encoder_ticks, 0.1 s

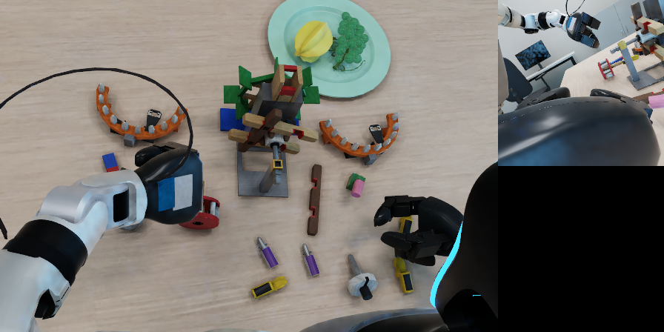R joints -7 -50 10 -6 40 24 16, 199 -122 88, -4 100 6, 88 6 -47, 24, tips -34 69 133, -34 99 125, -59 42 53. L joints -27 80 -30 -10 85 -25 32, 256 207 113, 39 27 -88, -2 -95 -30, 20, tips 24 70 118, 25 97 120, 54 44 49. Camera 6 210 728, 41 -20 -89, -6 -98 19
1966,1481,2167,1982,2502,2320,2228,24,-34,69,133,-34,99,125,-59,42,53,1740,2960,1704,1934,3011,1761,2414,20,24,70,118,25,97,120,54,44,49

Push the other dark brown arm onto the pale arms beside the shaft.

1938,1470,2195,1990,2432,2269,2239,22,-33,70,132,-34,98,125,-59,42,53,1740,2960,1704,1934,3011,1761,2414,27,24,70,118,24,97,120,54,44,49
